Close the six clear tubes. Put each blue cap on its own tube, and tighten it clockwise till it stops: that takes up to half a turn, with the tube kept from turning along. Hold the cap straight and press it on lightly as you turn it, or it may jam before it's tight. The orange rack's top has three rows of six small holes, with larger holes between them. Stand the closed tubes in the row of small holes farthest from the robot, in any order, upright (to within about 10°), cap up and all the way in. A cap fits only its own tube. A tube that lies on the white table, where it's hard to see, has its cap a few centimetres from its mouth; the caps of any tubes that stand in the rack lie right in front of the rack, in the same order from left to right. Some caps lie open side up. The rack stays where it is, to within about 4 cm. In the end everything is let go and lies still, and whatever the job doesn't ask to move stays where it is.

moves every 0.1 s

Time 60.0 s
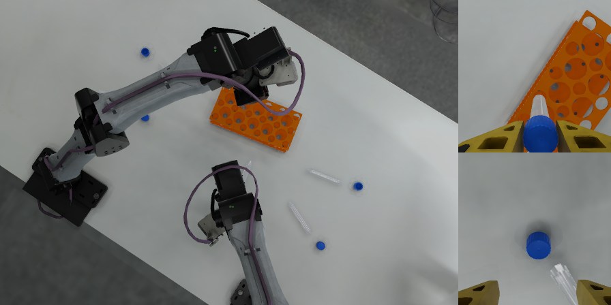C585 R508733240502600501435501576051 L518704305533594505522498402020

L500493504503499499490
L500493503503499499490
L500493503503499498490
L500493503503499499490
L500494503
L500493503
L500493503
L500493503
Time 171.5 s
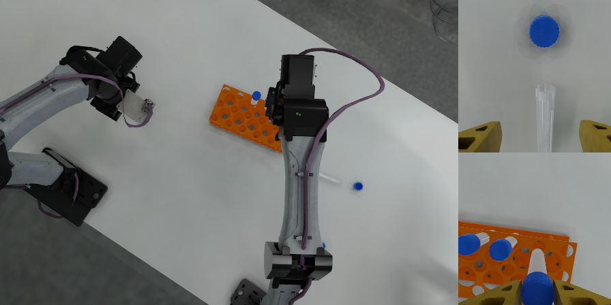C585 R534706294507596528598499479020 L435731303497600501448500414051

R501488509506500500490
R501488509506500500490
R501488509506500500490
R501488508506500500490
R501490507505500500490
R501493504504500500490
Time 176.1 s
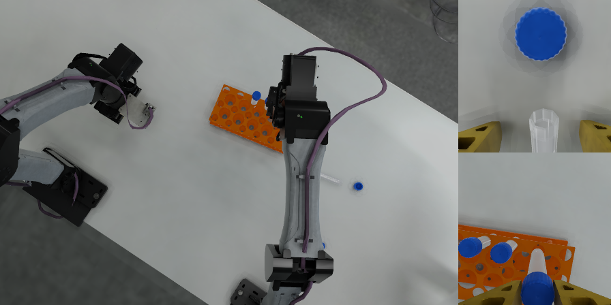C585 R535705295507595531598499480020 L433742303498600501448500415051

R500511501497500502490 L499503498
R500511501497500502490 L499503499
R500511501497501501490 L499503499
R501511501497501501490 L499503499
R501510501497501501490 L499502499
R501510501497501501490 L499502499
R500511501497500501490 L499503499
R500511500497500501490 L499503499
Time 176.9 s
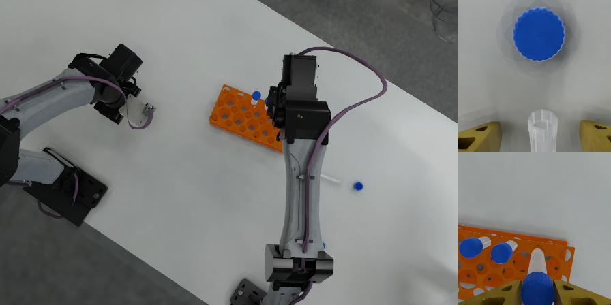C585 R535704295507595531598499480020 L433742303498600501447500415051

R500512500497500501490 L499502499
R500512500497501501490 L499502499
R500512500497501501490 L499503499
R500513500497500502490 L499503499499500500492
R500514500496500502490 L499503499499500500492
R500513500496501502490 L499495498499500500484
R500513500496501501490 L498490496499501501484
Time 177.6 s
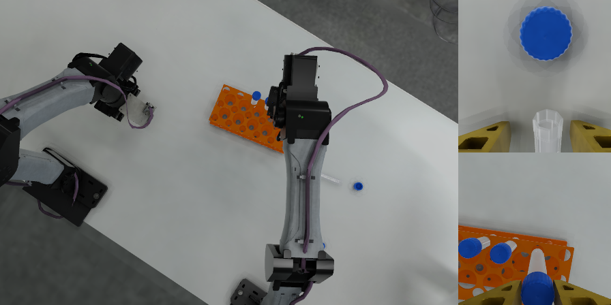C585 R535704295507595531598499480020 L433742304498600501447500415035

R500513500496500501490 L498485496499501501484
R500513501497500501490 L499482498499500501484
R500513501497500501490 L501480501501500500484
R500513501497500501490 L502480502502500499487
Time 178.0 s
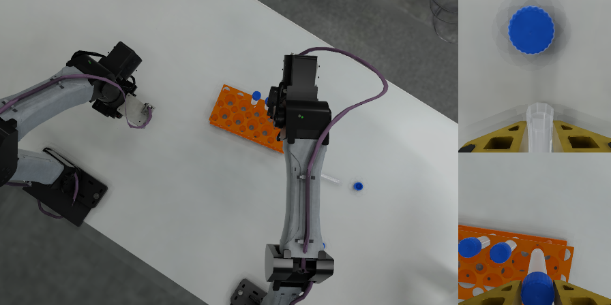C585 R535704294507595531598499480020 L433740303497600499447497415015

R500513501497500501490 L501481501502500499490
R500513501497500501490 L501481501501500499490
R500513501497500501490 L502482502501500499494
R500512501497500501490 L502485502502500499494
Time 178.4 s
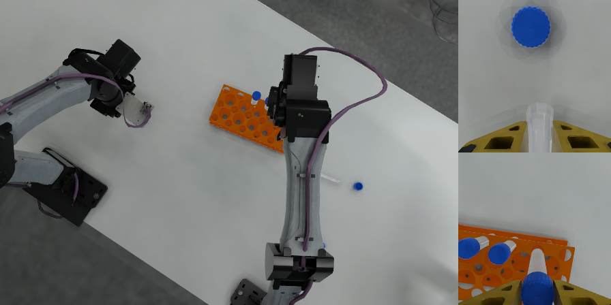C585 R535706295507595529598499480020 L433737303497600499447497415015

R500508500 L502488501502500499494
R500503500 L502489501
L502490502
L502490502
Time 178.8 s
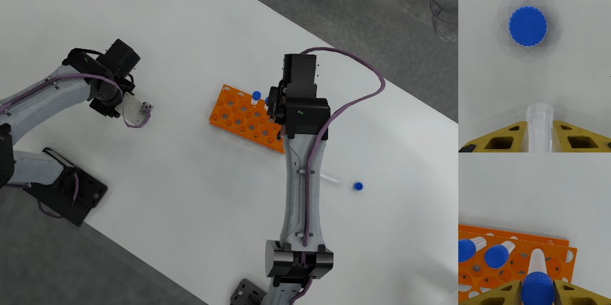C585 R535708295507596528598499480020 L432736302496600498447497415015

L503490503
L503490503
L503490503
L503490503
L503490503
L502492503
L501495502
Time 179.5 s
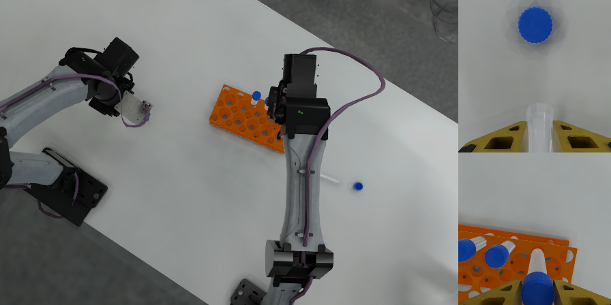C585 R535708295506596528598499480020 L433734303498600500447499415015

hold
hold
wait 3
R500505500
R500510500
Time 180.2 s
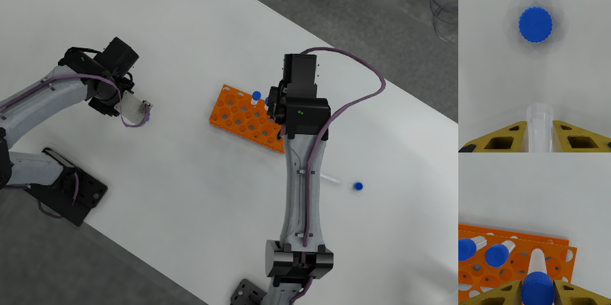C585 R535708295506596528598499480020 L433734303498600500447499415015

R500516500
R500519500
R500510502
R500505502
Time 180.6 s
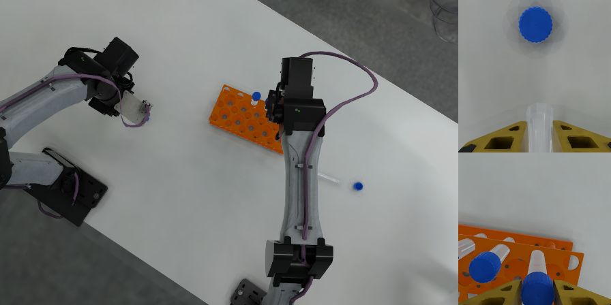C585 R535715294506597525598499480020 L433734303498600500447499415015

R500502502503500500490
R500503501
R499499501503500500490
R500500501503500500490
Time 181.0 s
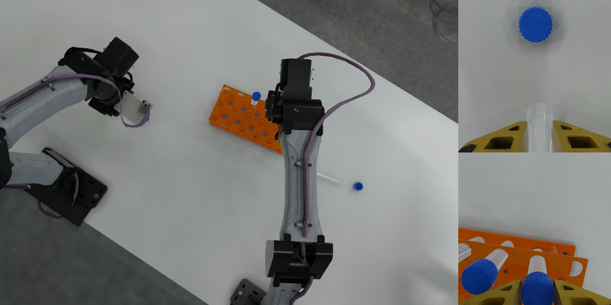C585 R535718294506597525598499480020 L433734303498600500447499415015

R500502500503500500490
R500502500503500500490
R499500499503500500490
hold
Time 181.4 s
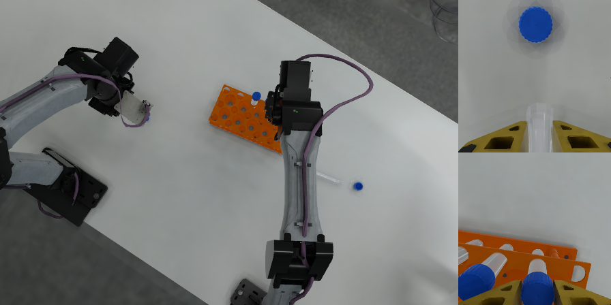C585 R535720295506596526598499480020 L433734303498600500447499415015

hold
hold
hold
hold
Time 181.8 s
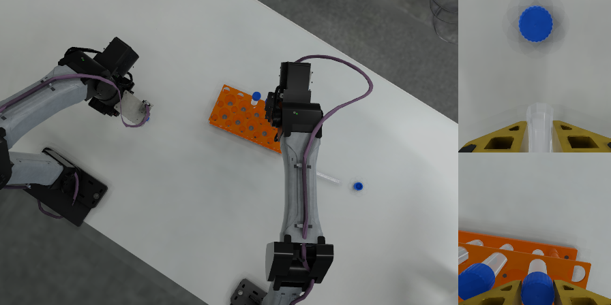C585 R535720295506596527598499480020 L433734303498600500447499415015

hold
hold
hold
hold
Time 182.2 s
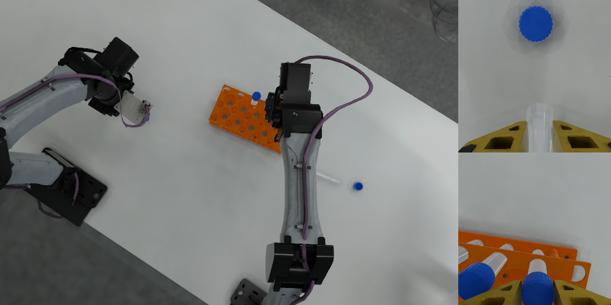C585 R535720295506596527598499480020 L433734303498600500447499415015

R500499500500500500514
R500499500500500500512
R500499500500500500509
hold
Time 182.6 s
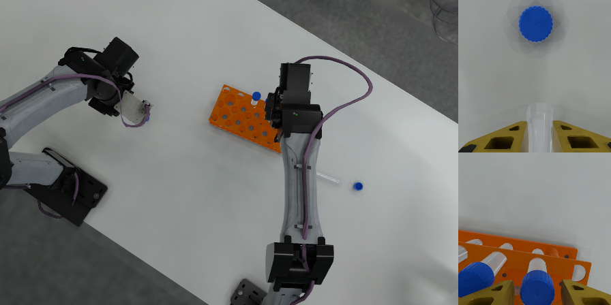C585 R535720294506596527598499480031 L433734303498600500447499415015

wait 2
R500488500
R500478501
R500469501
R500466501
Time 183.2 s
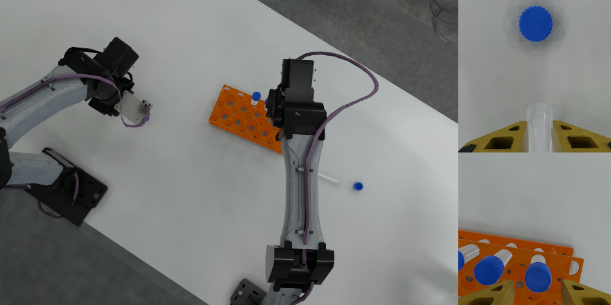C585 R535714295506595529598500480031 L433734303498600500447499415015

R494471498499502499500
R488476497499503499500
R476486497501506498513
R465495497503508498513
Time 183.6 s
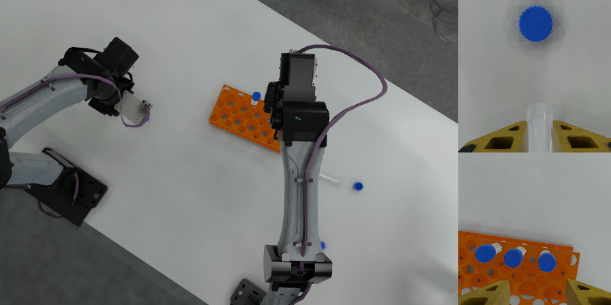C585 R531702296507594534597501478040 L433734303498600500447499415015

R466499498504509497507
R467490498510511498500
R470478500517513498500
R472473501520514498500
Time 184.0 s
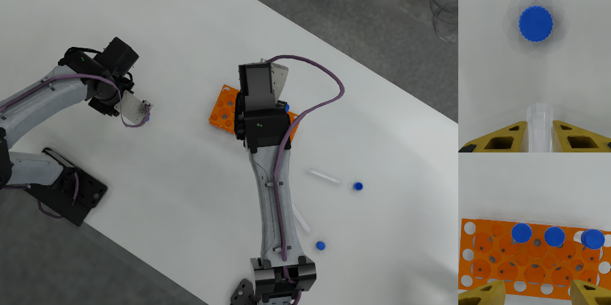C585 R518704292510593536596500472043 L433734303498600500447499415015

R468471501523514500500 L513497493495497496490
R466475501524515502500 L525493486490494493490
R472480500521514502500 L530492484488493492490
R472479498522515504500 L534493476483491491490
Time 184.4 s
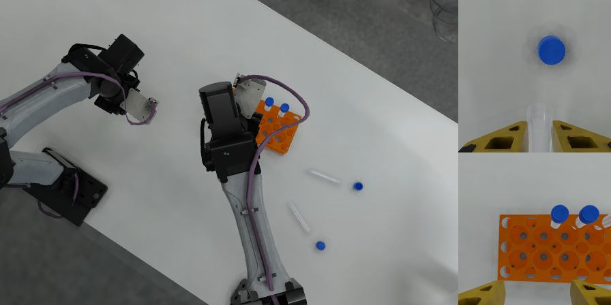C585 R505701289513586549593506465043 L439731302504600497450499413015

R472478496524515506500 L534493470479488492490
R478480495521514506500 L529494471480489493490
R477477493522513508500 L530491469479488494490
R477476492524514509500 L531489467477488494490
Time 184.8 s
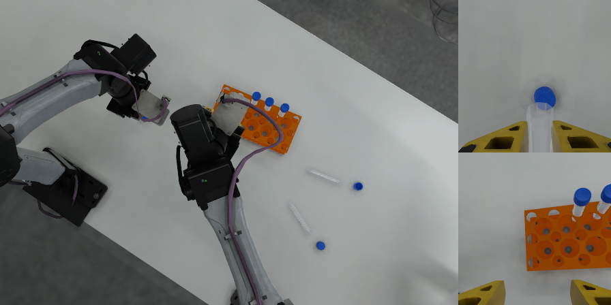C585 R496700284513579560589517458043 L449728297512598483457490410015

R482481491521513508500 L528490470479489495490
R480480488521512510500 L529488468477489496490
R481479487523513513500 L529486465475488497490
R487482488520512511500 L525487469478489498490
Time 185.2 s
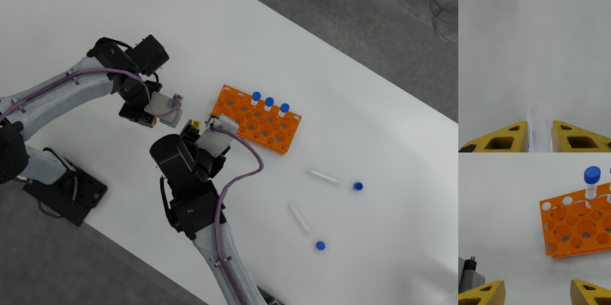C585 R488699277511571570584531456043 L458724290519593469464477410015

R485480486520512513500 L526485467476489499490
R486480485521512515500 L526482465474488500490
R489484486518511513500 L523485470477490500490
R490484482518511515500 L523482468475490501490
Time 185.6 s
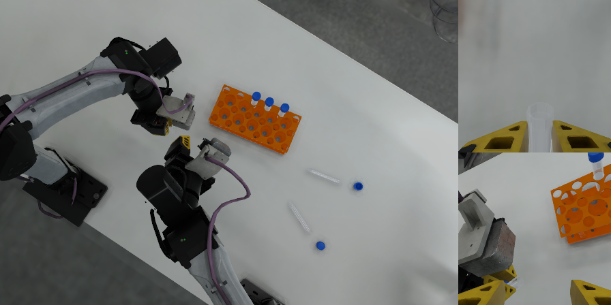C585 R482698270508562578577546456043 L465719283524586455471462412015

R490483481520511517500 L524480466473489503490
R494486484517510515500 L521483470477491503490
R494485481517510517500 L522480468475491504490
R495485481518511519500 L521477466473490505490
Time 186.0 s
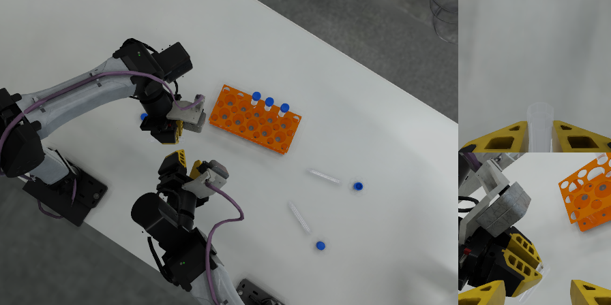C585 R478698263504553585567561458043 L472714277526577442478447418015

R497488483515509516500 L518481472477491504490
R498488480516509518500 L519479470475491506490
R500488479517510520500 L520476469473491507490
R501490482514508517500 L518480475477492506490
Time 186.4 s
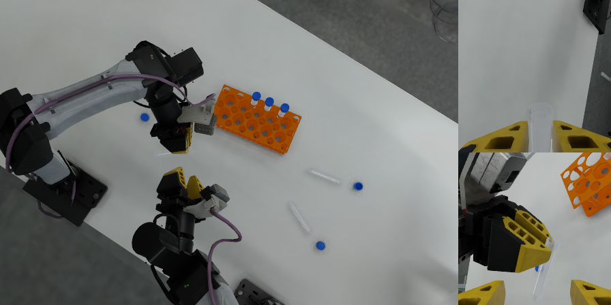C585 R477698256501545589557573462043 L477709270528568433485434427015

R502489481514508519500 L518478473475492508490
R503489482514509520500 L517477473475492509490
R503492482512508517500 L516479476477493508490
R504492485511507517500 L514481476478494508490
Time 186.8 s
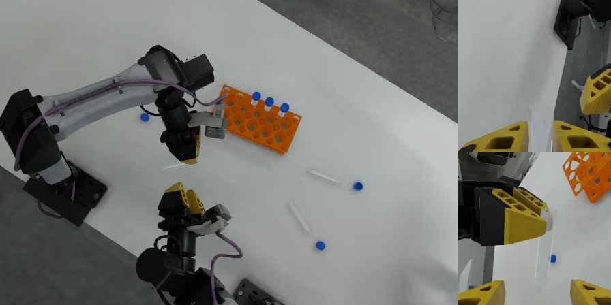C585 R476698248496536593542585468043 L483703263529556423493421440015

R506492489510507516500 L512483479480495508490
R507494489509507515500 L512485482481495507490
R505494491508506513500 L511487484483496507490
R504493495506505510500 L508491488486496506490
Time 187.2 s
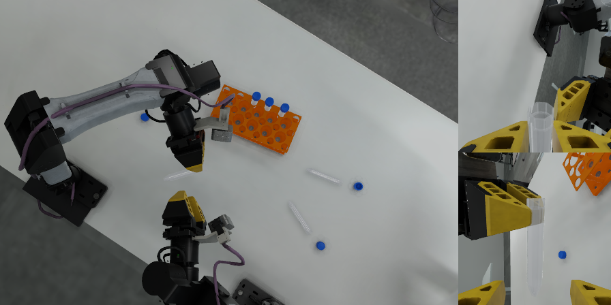C585 R476699244495531595530591472043 L486699259529548417499414449015

R504494499505505508500 L507494489488497505490
R504494502505505506500 L506497488490497504490
R504497503505504505500 L507498487491498503490
R505498503504504505500 L507499487491498503490
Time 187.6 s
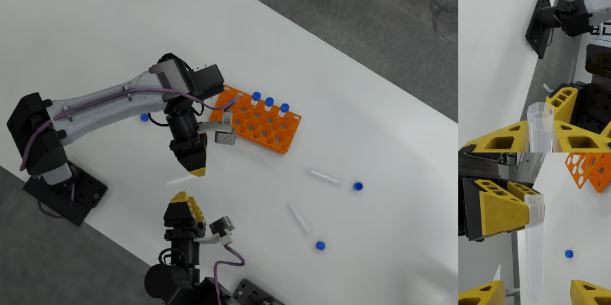C585 R476698244494528596525593474043 L488698256529545416502412453015

R505499503504504504500 L506500488492498502490
R503498503503503504500 L505501490492498502490
R503499503503503503500 L504501492493498502490
R503499503502503502500 L502499494494499501490
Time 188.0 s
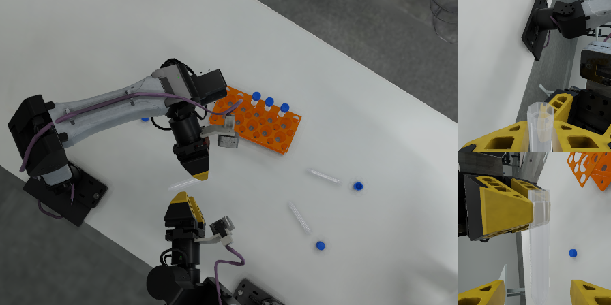C585 R476698244494526596522594476043 L489698255529544415504411455015

R503499502502503501500 L501499495494499501490
R503500502501503501500 L501499496494499500490
R504500502501503500500 L501499495494499500490
R504500502501503500500 L501500495495499500490
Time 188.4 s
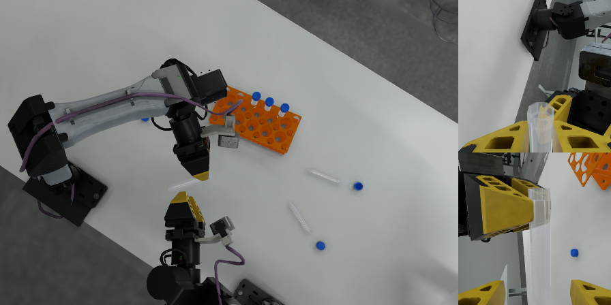C585 R476698244493526596521595476043 L489698255529543415504410456015

R503500502501503500500 L500500496495499501490
R504500502501503500500 L500500496495499501490
R504500502501503500500 L500499496495500501490
R504500502501503500500 L500499495495500500490
R504500502501503500500 L500499495495500500490
R504500502501503500500 L500499496495500500490
R503500502 L500499496495500500490
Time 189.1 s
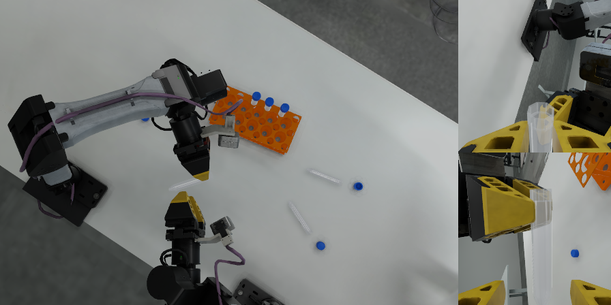C585 R476698244494526596521595476043 L489698255529543415504410456015

R503501502 L500499496495500500490
R502501501 L500499496495500500490
R501501501 L500499495495500500490
R501502501 L500500496496500501490
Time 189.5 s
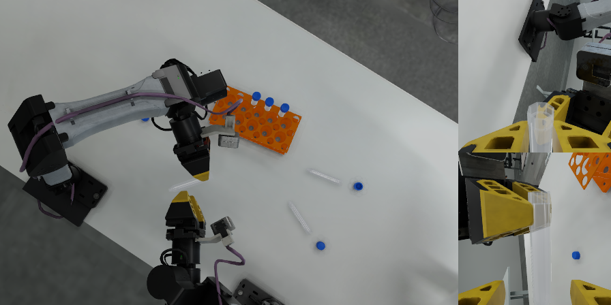C585 R477697245495525597520595476043 L489697254530542414503410457015

R501502501 L500501497496500501490
L499502497497500501490
R501502501 L499503497
R501502501 L499503498
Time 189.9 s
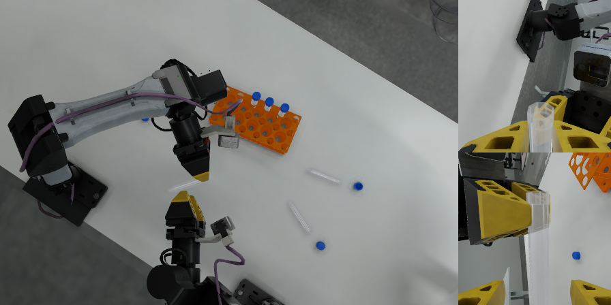C585 R477698245495525597520595476043 L489697254530541414503409458015

L500503498
L500503498
L500503498
R501502505500501501500 L500503498
R501503510500501503500 L500503498
R500504512501501503500 L500503498
